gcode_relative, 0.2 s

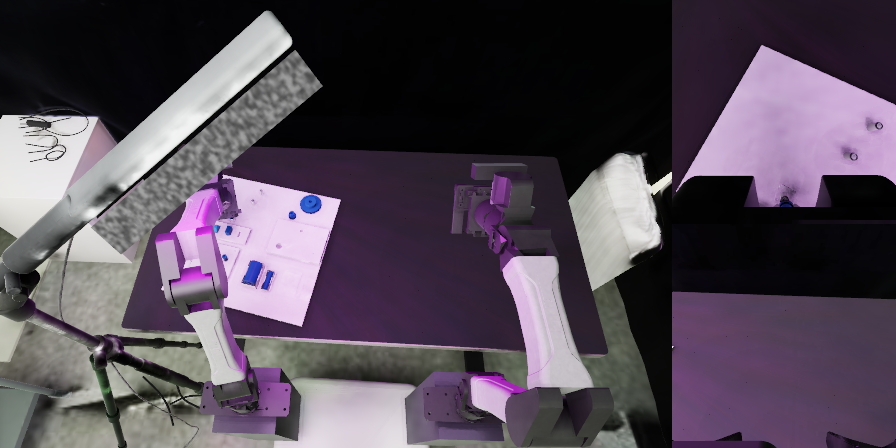R 343 -243 239, 75 2 -66, 2 -100 0, 73. L 462 352 42, 52 12 -85, 23 -97 0, 10. Camera -105 27 998, 50 3 -87, 3 -100 -2

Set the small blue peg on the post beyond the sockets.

T2 G91 G1 X1.0 Y0.6 Z-3.8 A0.2 B-0.1 C0.1 S0.0
